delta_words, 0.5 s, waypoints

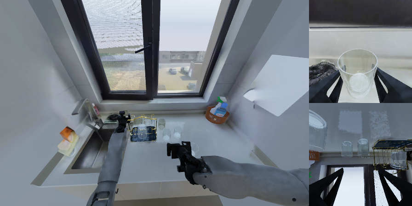R 133 520 294, -9 58 81, -100 -3 -9, 89. L -288 604 645, -9 9 99, 100 0 9, 68. Base. Camera 674, 0 58 82, 100 0 0

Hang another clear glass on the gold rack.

R right 58 down 6 away 7 tipnear 9 cw 2 tipright 3 open 1 L left 4 up 48 near 24 tipaway 3 tipleft 6 close 11
